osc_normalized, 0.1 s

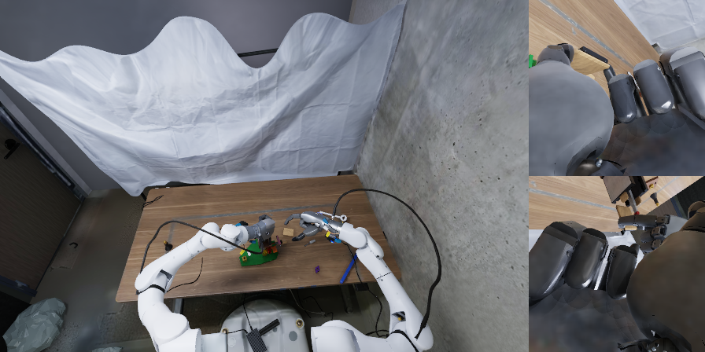R 440 -162 332, -18 66 -73, -97 -26 1, 71, tips -80 -126 220, -80 -211 221, -31 -144 124, -10 -148 121, 4 -149 111. L 528 -29 277, 84 11 -53, 13 -99 -1, 43, tips -55 135 227, -53 190 229, -23 143 133, -4 147 129, 11 154 118. Camera -90 -40 1311, 67 -1 -75, -6 -100 -3

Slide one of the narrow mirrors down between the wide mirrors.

[0.000, 0.000, 0.000, 0.000, 0.000, 0.000, -0.52, 0.000, 0.000, 0.000, 0.000, 0.000, 0.000, 0.000, 0.000, 0.000, 0.000, 0.000, 0.000, 0.000, 0.000, 0.000, -0.004, -0.003, -0.002, 0.009, -0.005, 0.002, 1.00, 0.000, 0.000, 0.000, 0.000, 0.000, 0.000, 0.000, 0.000, 0.000, 0.000, 0.000, 0.000, 0.000, 0.000, 0.000]
